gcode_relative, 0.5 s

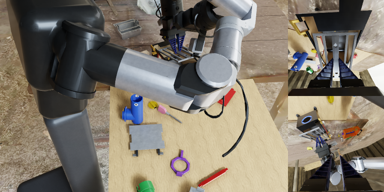R 382 -14 343, -11 69 -72, -94 17 31, 28. L 470 82 149, -1 -34 -94, 100 -3 0, 18. Camera -108 -718 895, 32 61 -73, 89 -46 0

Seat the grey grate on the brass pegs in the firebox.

T1 G91 G1 X0.0 Y0.0 Z0.0 A0.0 B0.0 C0.0 S28.6
T2 G91 G1 X0.6 Y24.8 Z-21.7 A0.0 B-0.1 C0.8 S0.0
